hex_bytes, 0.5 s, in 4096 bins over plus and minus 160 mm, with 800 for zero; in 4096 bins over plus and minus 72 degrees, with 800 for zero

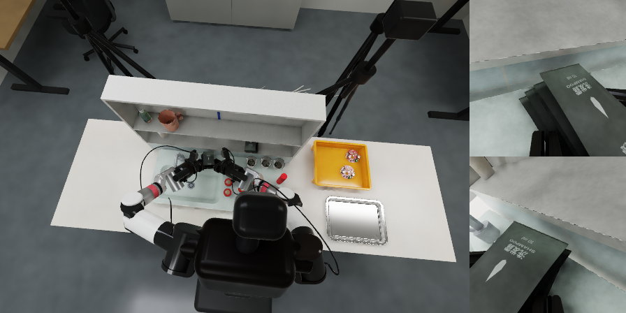R -103 1232 393, -69 47 54, 72 44 54, 0. L -202 1217 387, 46 53 71, 89 -22 -41, 0. Camera 1331, 1 95 32, 100 -1 0

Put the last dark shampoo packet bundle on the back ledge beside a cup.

81883F7B8800800800FFF8077BE7B9800800800FFF
